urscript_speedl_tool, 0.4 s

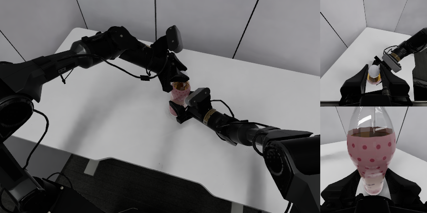R 67 607 385, -64 32 70, 74 0 67, 61. L 68 469 384, 79 61 7, 9 1 -100, 29. Camera 696, 0 86 50, 100 0 0

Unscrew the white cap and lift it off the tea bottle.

speedl(in_tool([0.000, -0.001, 0.000, -0.28, 0.00, 0.09]), a=5) # right
rq_move(204) # right
speedl(in_tool([0.003, 0.001, -0.001, 0.45, 0.00, -0.34]), a=5) # left
rq_move(255) # left
